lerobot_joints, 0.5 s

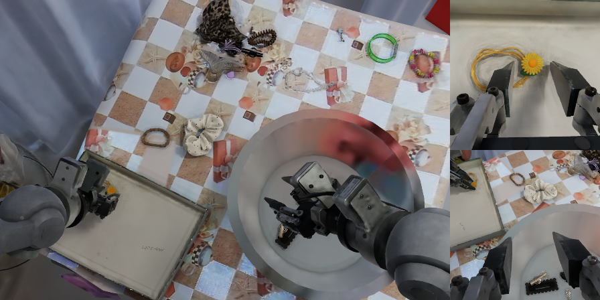R joints -126 -21 73 141 92 -23 24, 345 -67 264, 43 50 -75, 78 -63 3, 43. L joints -20 -27 101 -110 -93 13 -26, 394 259 24, 39 -16 -91, -39 -92 0, 35. Camera 133 11 1053, 33 1 -94, 3 -100 0
{"right_j1.pos": -126.3, "right_j2.pos": -21.5, "right_j3.pos": 72.8, "right_j4.pos": 141.4, "right_j5.pos": 92.3, "right_j6.pos": -23.3, "right_j7.pos": 24.3, "right_grip.pos": 49, "left_j1.pos": -20.3, "left_j2.pos": -26.9, "left_j3.pos": 100.9, "left_j4.pos": -110.0, "left_j5.pos": -93.3, "left_j6.pos": 13.3, "left_j7.pos": -25.8, "left_grip.pos": 40}

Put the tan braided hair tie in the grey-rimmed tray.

{"right_j1.pos": -126.3, "right_j2.pos": -21.5, "right_j3.pos": 72.8, "right_j4.pos": 141.4, "right_j5.pos": 92.3, "right_j6.pos": -23.3, "right_j7.pos": 24.3, "right_grip.pos": 50, "left_j1.pos": -25.8, "left_j2.pos": -23.6, "left_j3.pos": 99.3, "left_j4.pos": -115.1, "left_j5.pos": -96.1, "left_j6.pos": 19.5, "left_j7.pos": -27.5, "left_grip.pos": 41}
